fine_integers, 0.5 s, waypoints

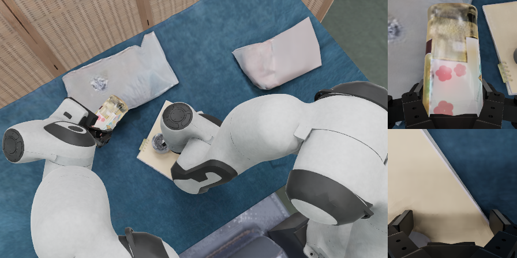R 445 -23 14, 0 1 -100, -100 5 0, 85. L 610 147 122, 18 -46 -87, -93 -36 0, 54. Camera 193 91 1124, 25 -16 -95, -54 -84 0
44532,-2290,1373,-21632,22698,25,8498,60951,14706,12248,22981,-15729,6086,5447

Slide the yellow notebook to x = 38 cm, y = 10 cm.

41664,4326,1373,-21818,22706,3,8496,60954,14724,12249,23015,-15608,6109,3011
